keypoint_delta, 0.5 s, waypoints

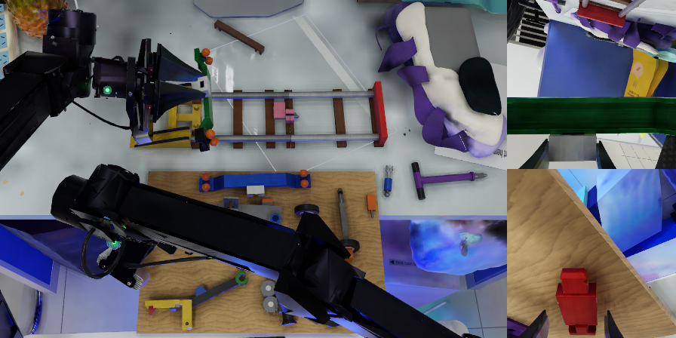R -126 832 248, 17 95 28, -85 0 53, 31. L -73 684 404, 97 23 4, -9 22 97, 28. Camera 855, 1 93 37, 100 -1 0

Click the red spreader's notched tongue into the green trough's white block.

R500502501474499517527499483 L500500500502494473497506527
